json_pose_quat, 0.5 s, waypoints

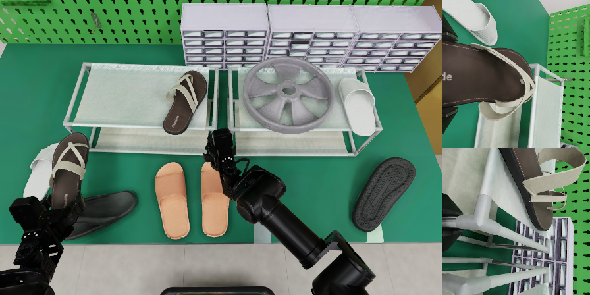R 625 25 140, 90 24 -37, 26 -96 1, 12. L 396 432 188, 87 15 -46, 17 -98 0, 74. Camera 153 1 969, 46 0 -89, 2 -100 1
{"right": {"position": [0.625, 0.025, 0.140], "rotation": [0.072, -0.821, -0.112, -0.555], "gripper": 0.012}, "left": {"position": [0.396, 0.432, 0.188], "rotation": [0.044, -0.852, -0.075, -0.517], "gripper": 0.074}}

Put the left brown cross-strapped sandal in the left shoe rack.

{"right": {"gripper": 0.000}, "left": {"position": [0.403, 0.424, 0.102], "rotation": [0.017, -0.884, -0.027, -0.466], "gripper": 0.033}}
